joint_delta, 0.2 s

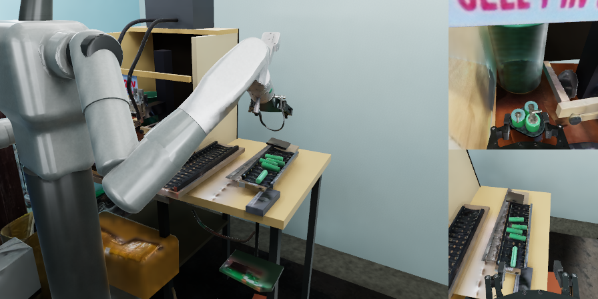R joints -21 40 55 -118 12 57 71, 360 -440 263, 77 30 -56, 37 -93 0, 70. L joints 27 14 -9 -115 -18 20 4, 437 324 50, 94 8 -34, 8 -100 0, 47. Camera -418 -939 515, 71 60 -36, 65 -76 0

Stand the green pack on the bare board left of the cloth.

L496500505520503486497455
